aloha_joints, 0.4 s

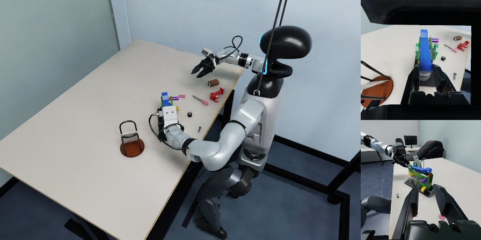R joints -33 -65 17 6 55 10 61, 313 -108 184, 29 94 -17, 95 -30 0, 30. L joints -26 88 -43 -14 -70 -7 -23, 294 148 130, 60 -71 -38, -76 -65 1, 25. Camera -94 711 843, 35 -59 -73, -86 -52 1
[-0.455, 1.538, -0.759, -0.251, -1.221, -0.120, -0.399, 0.31, -0.578, -1.132, 0.299, 0.111, 0.968, 0.169, 1.073, 0.37]

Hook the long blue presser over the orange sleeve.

[-0.456, 1.499, -0.756, -0.239, -1.196, -0.155, -0.389, 0.00, -0.578, -1.132, 0.299, 0.111, 0.968, 0.169, 1.073, 0.36]
